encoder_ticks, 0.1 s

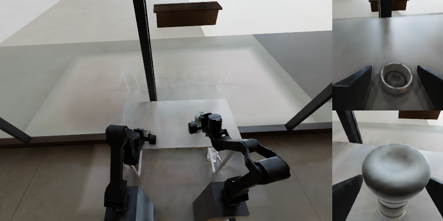R joints 10 89 28 33 -2 1, 391 -172 139, 87 19 -46, 20 -98 -3, 86. L joints -11 133 26 84 1 0, 401 173 18, 90 -18 -39, -19 -98 0, 66. Camera -95 23 845, 63 0 -78, -4 -100 -3
2166,3059,2366,2425,2031,2060,86,1927,3561,2347,3001,2054,2051,66

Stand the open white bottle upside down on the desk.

2168,3016,2354,2392,2035,2062,86,1926,3516,2333,2970,2053,2054,68
